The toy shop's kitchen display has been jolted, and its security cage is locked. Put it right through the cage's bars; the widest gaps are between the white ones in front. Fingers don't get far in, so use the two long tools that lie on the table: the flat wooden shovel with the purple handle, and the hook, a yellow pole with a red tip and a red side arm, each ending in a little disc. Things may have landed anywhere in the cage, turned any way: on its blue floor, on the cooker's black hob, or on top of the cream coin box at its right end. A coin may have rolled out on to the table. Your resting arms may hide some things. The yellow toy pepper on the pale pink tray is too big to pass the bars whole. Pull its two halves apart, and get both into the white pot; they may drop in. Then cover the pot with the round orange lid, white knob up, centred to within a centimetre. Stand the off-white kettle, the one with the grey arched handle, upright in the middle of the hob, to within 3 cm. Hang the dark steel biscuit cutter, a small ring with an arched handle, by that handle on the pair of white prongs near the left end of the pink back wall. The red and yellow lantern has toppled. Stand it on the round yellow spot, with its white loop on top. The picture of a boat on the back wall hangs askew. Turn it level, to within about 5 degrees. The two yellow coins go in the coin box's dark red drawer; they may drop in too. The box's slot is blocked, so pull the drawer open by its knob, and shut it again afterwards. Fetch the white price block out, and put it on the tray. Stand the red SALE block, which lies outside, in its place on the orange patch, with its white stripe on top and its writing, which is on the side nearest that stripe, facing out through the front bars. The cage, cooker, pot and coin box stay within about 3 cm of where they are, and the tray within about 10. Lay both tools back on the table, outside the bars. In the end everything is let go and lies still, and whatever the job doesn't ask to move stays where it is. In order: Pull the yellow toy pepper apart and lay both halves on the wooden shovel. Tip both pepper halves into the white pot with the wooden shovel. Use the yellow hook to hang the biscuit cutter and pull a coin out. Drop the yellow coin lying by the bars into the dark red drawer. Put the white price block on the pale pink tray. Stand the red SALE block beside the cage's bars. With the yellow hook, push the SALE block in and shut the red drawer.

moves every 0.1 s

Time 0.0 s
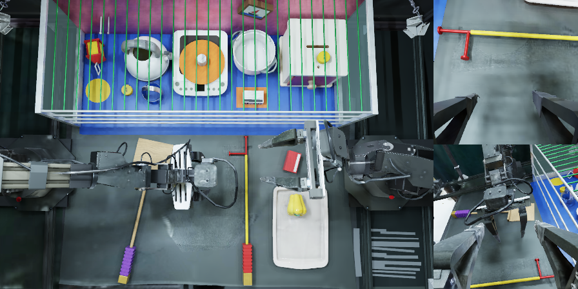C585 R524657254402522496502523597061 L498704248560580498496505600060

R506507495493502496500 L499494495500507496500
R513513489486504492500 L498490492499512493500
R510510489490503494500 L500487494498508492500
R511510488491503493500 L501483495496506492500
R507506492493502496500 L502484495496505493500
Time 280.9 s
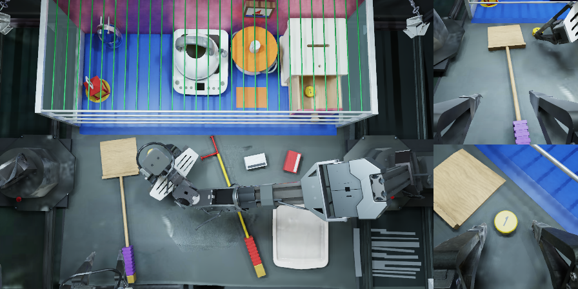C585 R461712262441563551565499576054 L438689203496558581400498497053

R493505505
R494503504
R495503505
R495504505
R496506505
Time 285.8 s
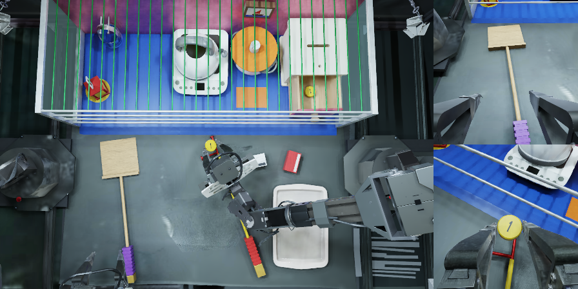C585 R499699268455544578585493552029 L438689203496558581400498497053

R540485505507508504490
R527487502505505504490
R529488502505505504490
R535488504506507504490
R541487504507508504490
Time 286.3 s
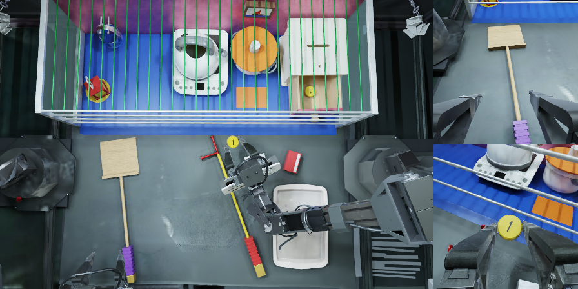C585 R515695270463534587591493541029 L438689203496558581400498497053

R529490502505505503490
R529490503505505503490
R535490505506507503490
R542489505507509503490
R529491503506506503490
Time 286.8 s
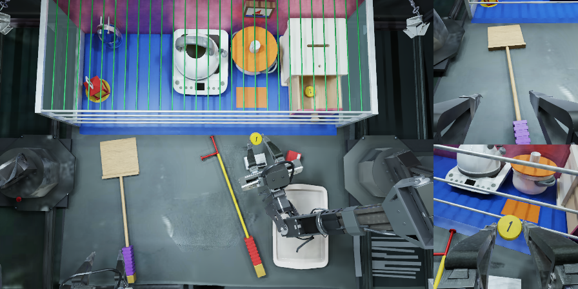C585 R529692272472526592595494531029 L438689203496558581400498497053

R530491503506505503490
R536491505506506503490
R543490506507508503490
R530492504505506502490
R531492504506506502490
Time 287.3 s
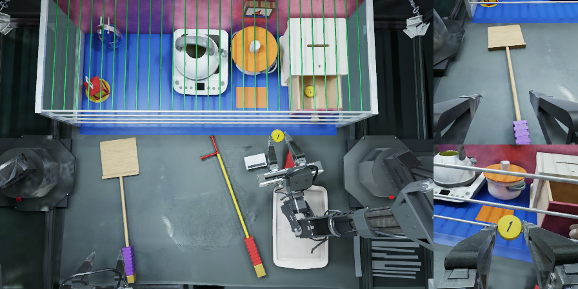C585 R542690274480518596598495521029 L438689203496558581400498497053

R537491505507507503490
R543490505508508503490
R530492503505505502490
R530492504505506502490
R534492505506506502490
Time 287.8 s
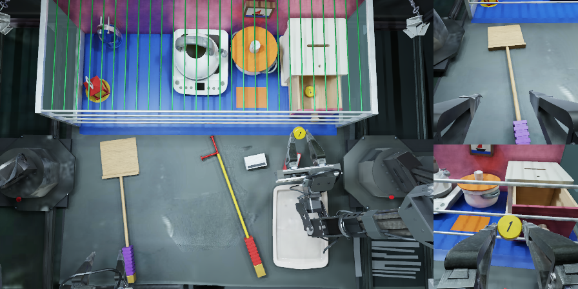C585 R556688276490511599599499510029 L438689203496558581400498497053

R535492506507506501490
R530493505506505501490
R521494503505504501490
R518495503504503500490
R517495503504503500490
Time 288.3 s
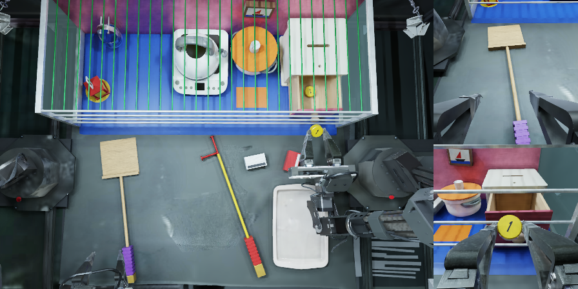C585 R565686277497505600600500503029 L438689203496558581400498497053

R517495503504502500490
R515495503504502500490
R513495503504502500490
R512495503503502500490
R512496503503501500490
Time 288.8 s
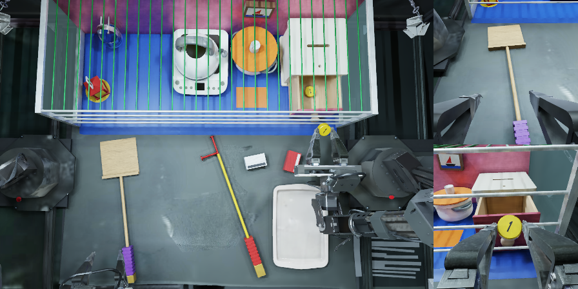C585 R570685277500503600600502499029 L438689203496558581400498497053

R508497501503500499490
R504498500503500499490
R503498500503500498490
R504498501
R503498501
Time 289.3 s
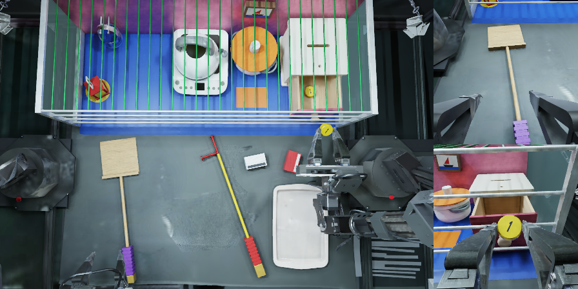C585 R571685277501502600600501499029 L438689203496558581400498497053

R503498501
R503498501
R503498501
R503497501
R503497501
R502498501
R502499501
R502499501
R502498501
R502498501
R502498501
R502498501
R502498501
R502498501
R502498501
R502498501
R502498501
R502498501
R502499501
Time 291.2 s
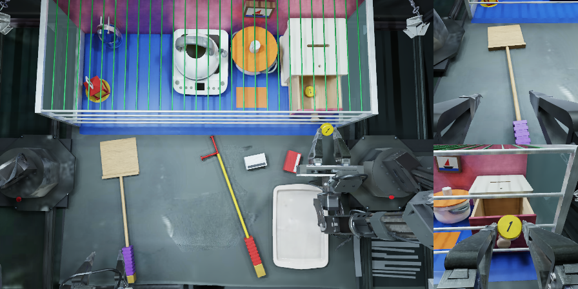C585 R571685277501501600600501499029 L438689203496558581400498497053

hold
hold
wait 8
R501499510499501501490
R503499520
R503500526
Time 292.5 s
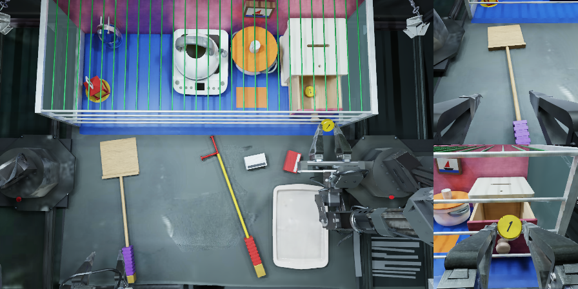C585 R571684281500500600600500500029 L438689203496558581400498497053

R503501528
R501502526
R501501523
R501501518
R501501515
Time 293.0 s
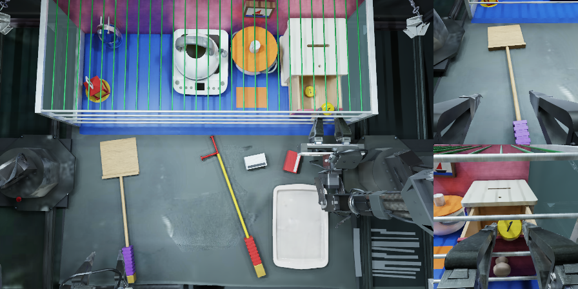C585 R572685290500500600600500500029 L438689203496558581400498497053

R501501512
R501500511
R502500511
R502501510
R502501508
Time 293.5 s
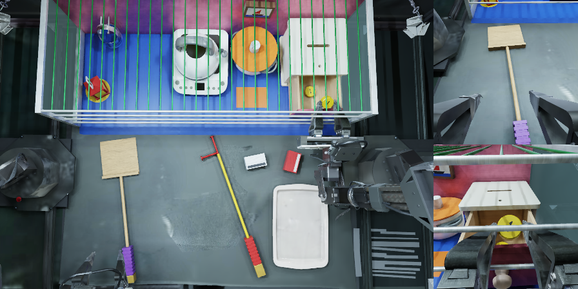C585 R572685294500500600600500500029 L438689203496558581400498497053

R499501504
R498502501500500500490
R498502501
hold
hold
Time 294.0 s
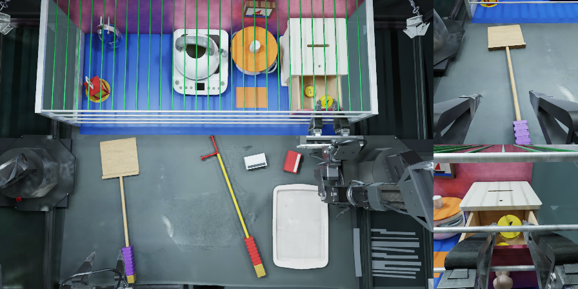C585 R571685295500500600600500500029 L438689203496558581400498497053

hold
hold
hold
hold
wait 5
R501499500500500500515
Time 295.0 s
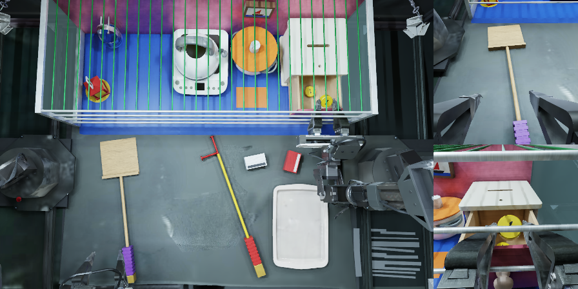C585 R571686295500500600600500500030 L438689203496558581400498497053

R501499500500500500515
R501500500500500500512
hold
hold
hold
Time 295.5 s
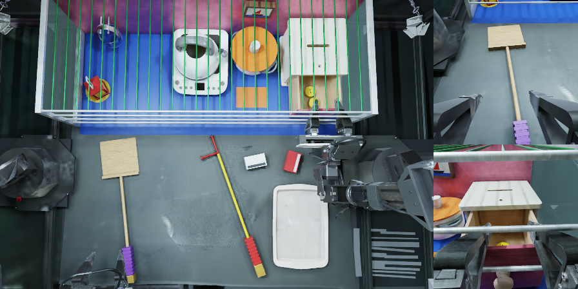C585 R571686295500500600600500500043 L438689203496558581400498497053

hold
R500500486
R498500472
R496500462
R498499459
R499500459
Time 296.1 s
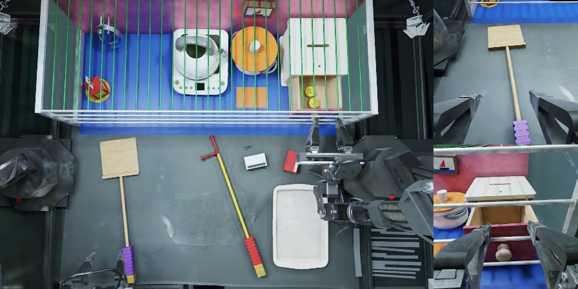C585 R571686283501501600600501499043 L438689203496558581400498497053

R499499458500499499500
R492500462493494499500
R486500466487490498500
R482500473484487497500
R480500476483485497500
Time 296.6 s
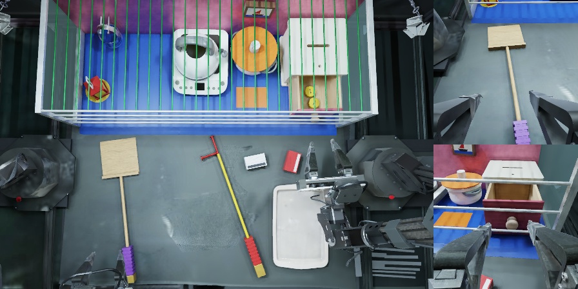C585 R567686269490515598599498511043 L438689203496558581400498497053

R479500478482485497500
R477500477482484497500
R477500477482484497500
R477500477483483497500
R477500479483484497500
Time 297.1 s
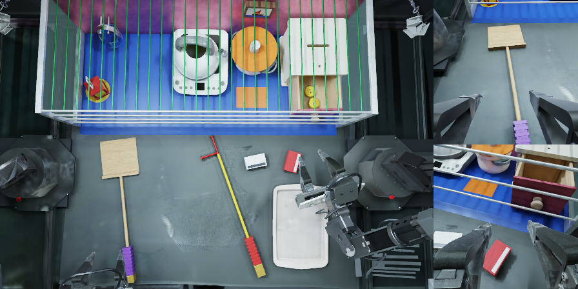C585 R559687260471541587594497533043 L438689203496558581400498497053

R477500480484484496500
R478501484485484495514
R480502488487483494514
R481503492489482493508
R483504494490482492500
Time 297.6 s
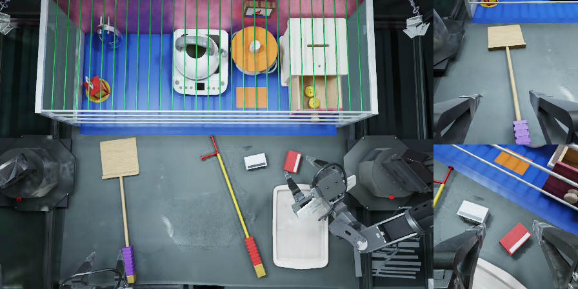C585 R551689254458561567583496556057 L438689203496558581400498497053

R485505497492482491500
R486506500494481490500
R486506501494481491500
R486507502494481491500
R485505501494481491500
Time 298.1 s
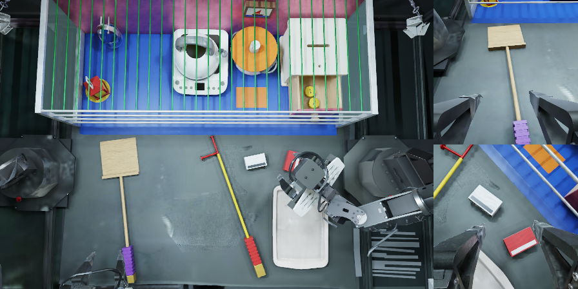C585 R546693255453574547562490578057 L438689203496558581400498497053

R483503500494481491500
R484506500494482491500
R483507499494482491500
R482506500494482491500
R481505500493482491500
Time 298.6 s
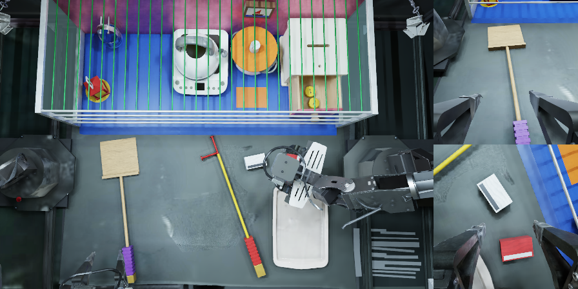C585 R542697256457586528533486593057 L438689203496558581400498497053

R481503501493483492500
R481503501493484492500
R481503501493484492500
R481503501493484492500
R482502501493485492500
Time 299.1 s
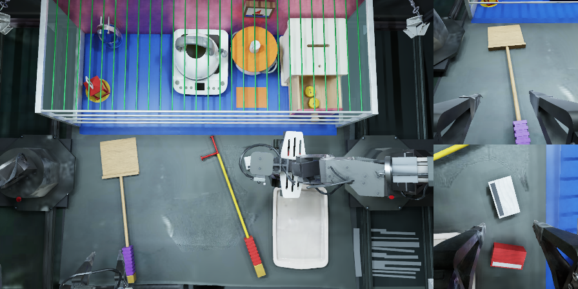C585 R538701257468594509503491600057 L438689203496558581400498497053

R483501501493487494500
R484499501495490496500
R485499502496491496500
R485499501496490496500
R486500502496490496500
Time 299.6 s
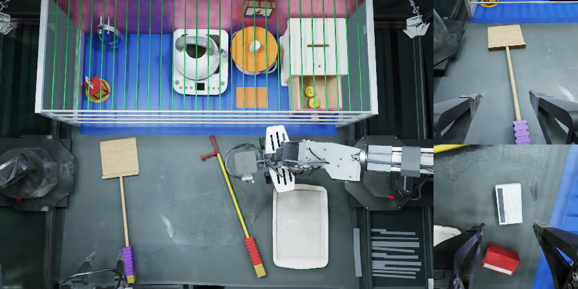C585 R535704257479598498484499599057 L438689203496558581400498497053

R487498502498494499500
R490496501499497501500
R492495500
R492494501
R492495501
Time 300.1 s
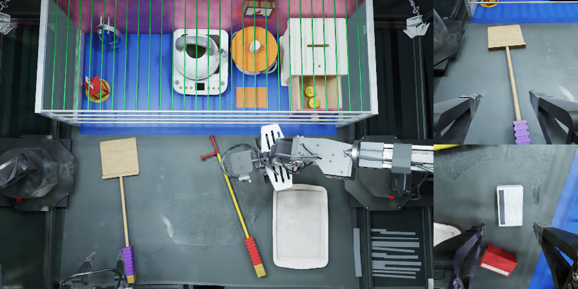C585 R535704257482598495481501598057 L438689203496558581400498497053

R492495501
R492495502
R492495501500499503500
R492495501500499503500
R492495502
R492495502
R492495501
R492495501
R492495501
R492495501
R492494502
R492495501
R492495501
R492495501
R492495501
R492495501
R490505501501499503500
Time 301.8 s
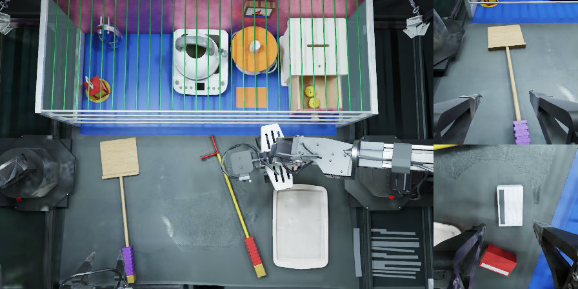C585 R534705257482598495481501598057 L438689203496558581400498497053

R489513500501499503500
R489514500501499503500
R491514498
R493512498
R493510497
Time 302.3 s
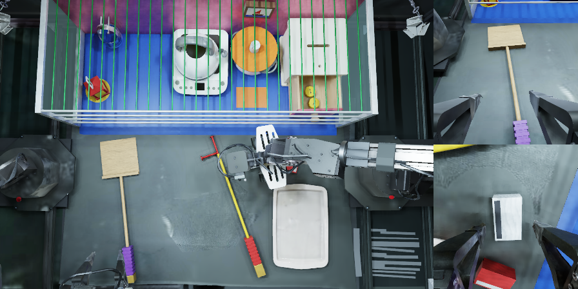C585 R532711258481598496481500598057 L438689203496558581400498497053

R493508497
R493506497
R494506497
R494506497
R495505497
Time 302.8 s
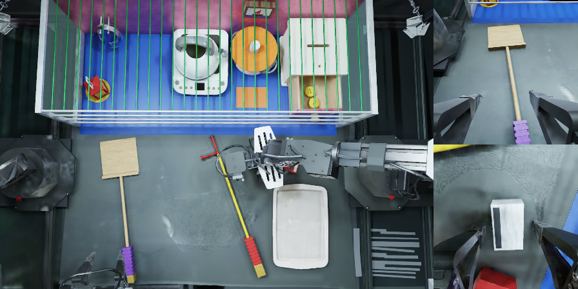C585 R532715258481598496481500598057 L438689203496558581400498497053

R496502498
R496499499
R496499499
R496498499
R496498499
R496498499
R496498499
R496498499
R496498499
R496498499
R496498499
R496498499
R497498499
R496498499
R496498499
R496498499
R496498499
R496498499
R496498499
R496498499
R496498499
R496498499
R497499499
R496498499
R496498499
R496498499
R496498499
R496498499
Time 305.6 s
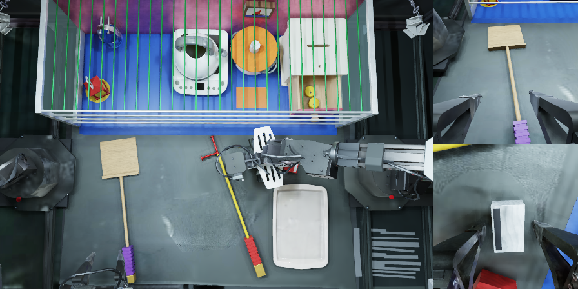C585 R531715258481598496481500598057 L438689203496558581400498497053

R496498499
R497498499
R497498499
hold
R498499499
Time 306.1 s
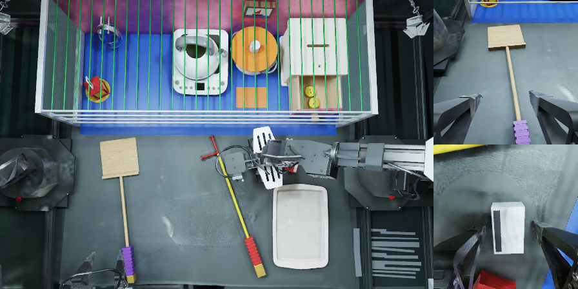C585 R531715257480598496480500598057 L438689203496558581400498497053

R499499500500500500461
R499499500500500500461
R499499500500500500475
R499499500500500500485
R499499500500500500485
R499499500500500500485
R496480498500500502490
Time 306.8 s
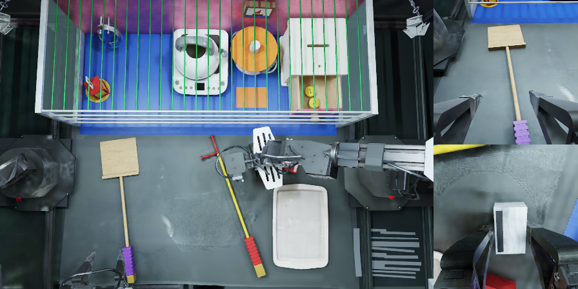C585 R531715257480598496480500598034 L438689203496558581400498497053

R493462496500500503490
R503462487500503503490
R514471479500506503490
R519484478500506501490
R524493475500506500490
